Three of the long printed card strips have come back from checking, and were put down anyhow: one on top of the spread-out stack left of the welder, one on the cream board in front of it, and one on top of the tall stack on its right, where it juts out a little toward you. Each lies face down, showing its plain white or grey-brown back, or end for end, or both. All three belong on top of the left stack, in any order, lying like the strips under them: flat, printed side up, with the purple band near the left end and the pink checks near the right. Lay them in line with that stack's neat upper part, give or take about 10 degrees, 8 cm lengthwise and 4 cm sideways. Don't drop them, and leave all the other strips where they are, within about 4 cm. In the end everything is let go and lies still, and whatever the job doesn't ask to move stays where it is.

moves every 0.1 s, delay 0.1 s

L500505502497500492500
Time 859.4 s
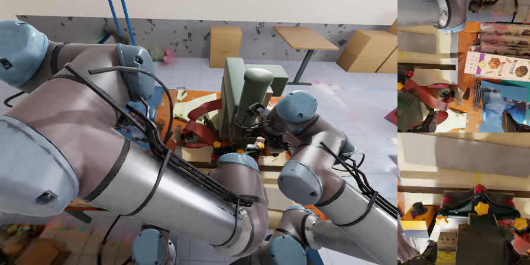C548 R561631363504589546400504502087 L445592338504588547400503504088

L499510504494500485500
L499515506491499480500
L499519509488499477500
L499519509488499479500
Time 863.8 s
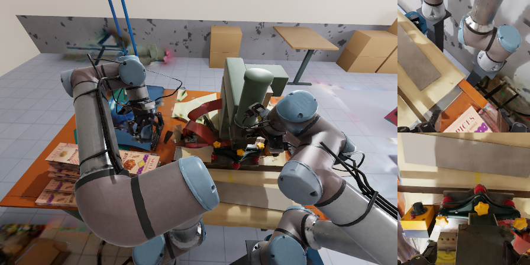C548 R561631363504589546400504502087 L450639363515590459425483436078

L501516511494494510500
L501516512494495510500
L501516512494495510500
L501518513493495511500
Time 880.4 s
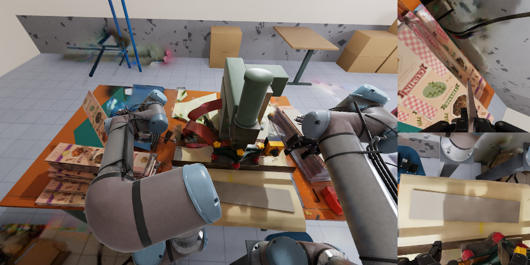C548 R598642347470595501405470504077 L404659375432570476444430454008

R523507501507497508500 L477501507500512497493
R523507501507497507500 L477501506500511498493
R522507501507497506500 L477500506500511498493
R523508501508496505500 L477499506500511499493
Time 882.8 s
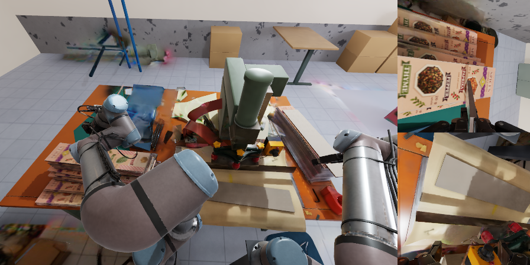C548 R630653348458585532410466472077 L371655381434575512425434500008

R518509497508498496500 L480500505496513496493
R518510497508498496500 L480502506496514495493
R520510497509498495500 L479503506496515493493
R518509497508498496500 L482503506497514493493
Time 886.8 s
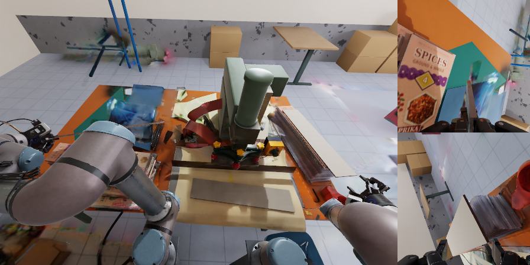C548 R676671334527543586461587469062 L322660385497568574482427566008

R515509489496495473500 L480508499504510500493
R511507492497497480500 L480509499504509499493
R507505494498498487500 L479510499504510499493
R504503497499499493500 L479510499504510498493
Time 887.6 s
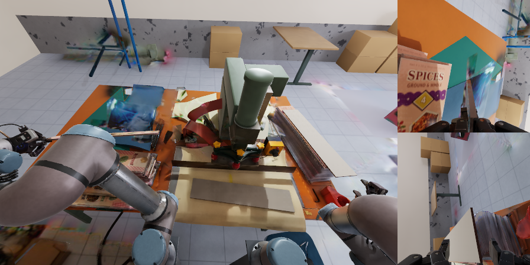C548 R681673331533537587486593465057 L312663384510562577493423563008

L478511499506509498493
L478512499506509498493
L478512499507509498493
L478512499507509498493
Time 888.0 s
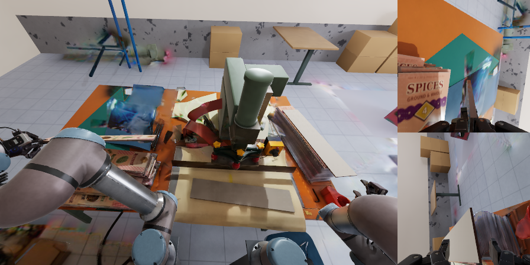C548 R681673331533538586487593465057 L307665384517559579497420560008

L479512499507509497493
L479512499507508497493
L481512498507507497493
L482512498507506497493
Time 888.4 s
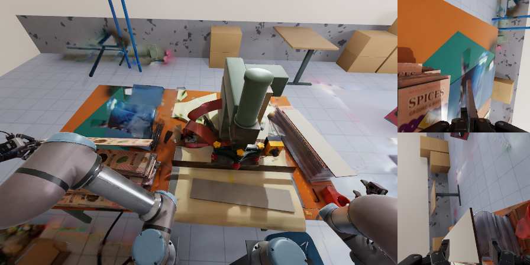C548 R681673331533538586486593465057 L302668383524554581499417555008

L483512498507506497493
L485511499507505498493
L486510499506505498493
L487509499506504498493
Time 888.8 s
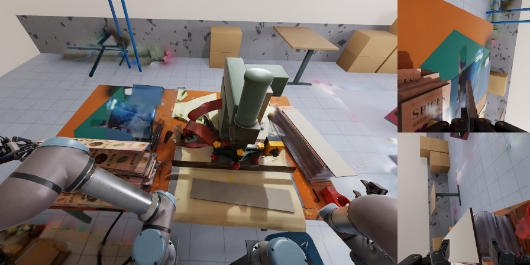C548 R681673331533538586486593465057 L298670383529548582501414551008

L488509499505504498493
L490508499505503498493
L491508499504503498493
L492507499503502498493
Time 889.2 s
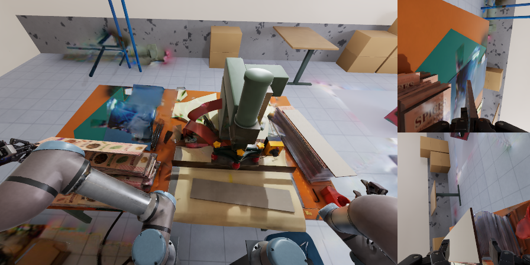C548 R681673331533538586486593465057 L295671383533544583501412547008

L493507499503502499493
L493507499503502499493
L494506499503502499493
L494506499503501499493
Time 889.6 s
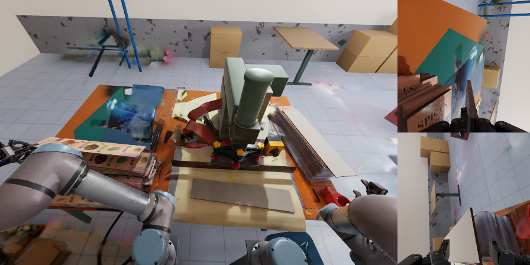C548 R681673331533538586486593465057 L294672382535542584501410544008

L495506499503501499493
L495506499503501499493
L496506499
L496505500
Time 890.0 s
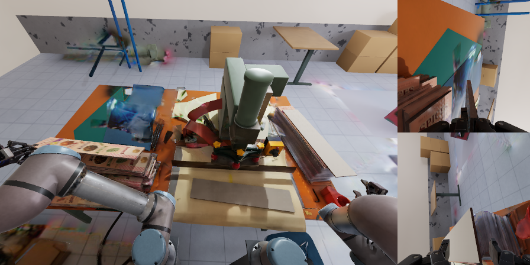C548 R681673331533538586486593465057 L293673382536540585501409542008

L496505500502501499493
L496505500
L496505499502501499493
L496505499
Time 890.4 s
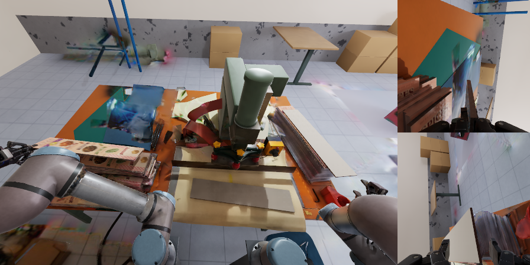C548 R681673331533538586486593465057 L292674382536538585502409541008

L496505499502501499493
L496505499
L496505500502501499493
L497505500
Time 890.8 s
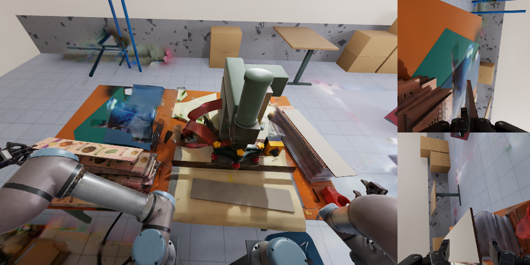C548 R681673331533538586486593465057 L291674382537537585501408539008

L497505500
L498504500
L499504500
L499503500
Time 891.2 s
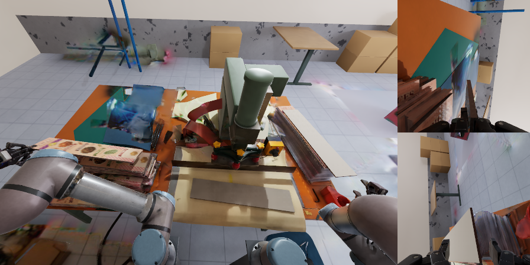C548 R681673331533538586486593465057 L290674382538536585501408539008

L499503500
L499503500
L499502500
hold
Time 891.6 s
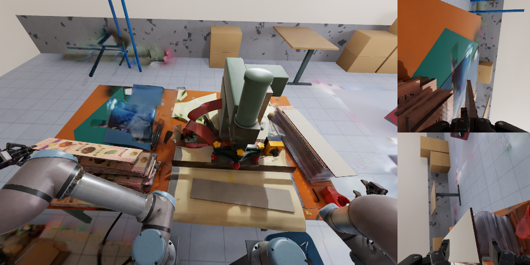C548 R681673331533538586486593465057 L290675382538536585501408538008

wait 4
L499505499501500500493
L497511498
L496516497502500499493
L495521496
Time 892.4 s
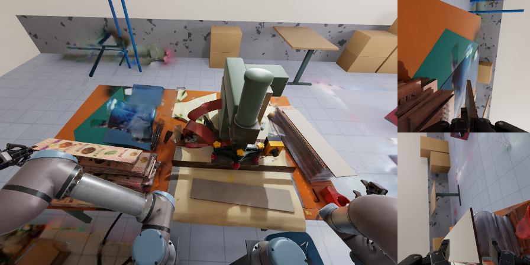C548 R681673331533538586486593465057 L290676381538535585501407538008

L494523496
L495521496504500499493
L496520496506500499493
L498519496508500499493
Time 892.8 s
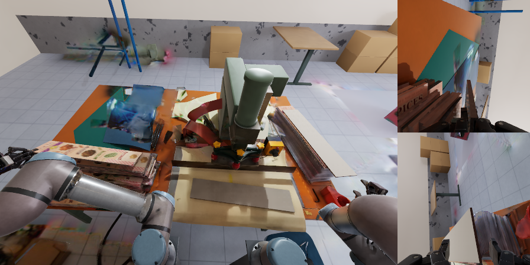C548 R681673331533538586486593465057 L289681380538533586500407536008

L499518496509500499493
L499517496508500499493
L499515497508500499493
L499515497507500498493
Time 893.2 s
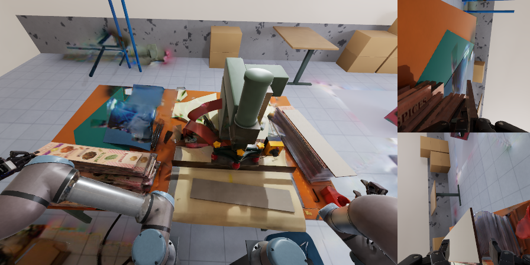C548 R681673331533538586486593465057 L288685380538527588500404530008

L500514497507500498493
L500514498507500498493
L500514498507500499493
L500512498505500499492
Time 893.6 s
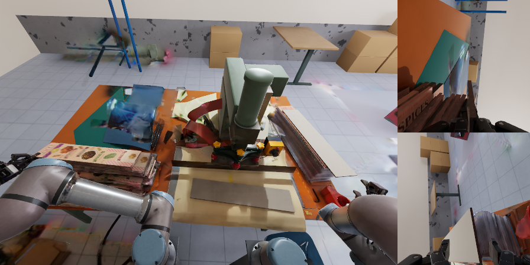C548 R681673331533538586486593465057 L288688379539521590499403524009

L500510498504500499492
L501507499502500499514
L501505499501500500509
L501504499500500500509
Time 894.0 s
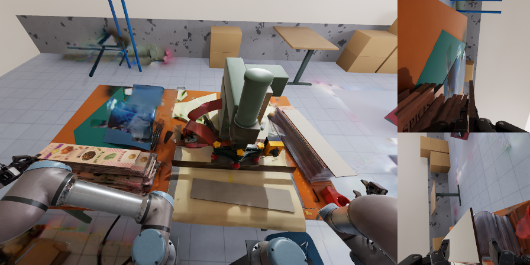C548 R681673331533538586486593465057 L288690379538518591498402520009

L501503499500500500509
L500503499
L500501500
hold
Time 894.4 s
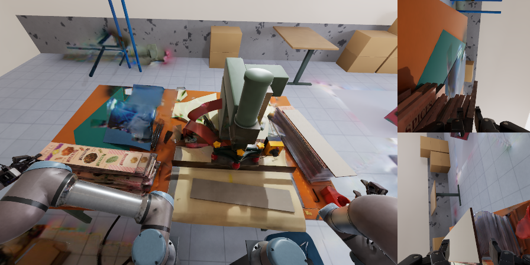C548 R681673331533538586486593465057 L288691379538517591498402520018

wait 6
L500500500500500500510
L500500500500500500510
L501500500500500500510
L501500500500500500510
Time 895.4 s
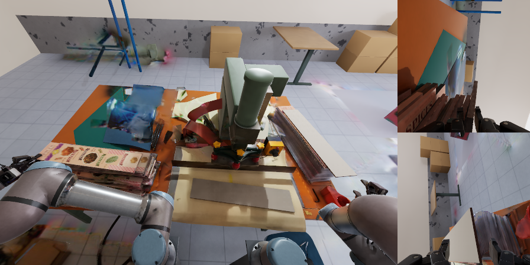C548 R681673331533538586486593465057 L288691379538518591498402520021

hold
hold
hold
hold
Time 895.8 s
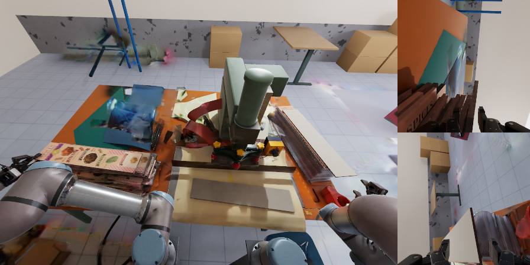C548 R681673331533538586486593465057 L288691379538517591498402520028

hold
L499498500
L499498500
hold
L499499500500500500509
L500500500500500500509
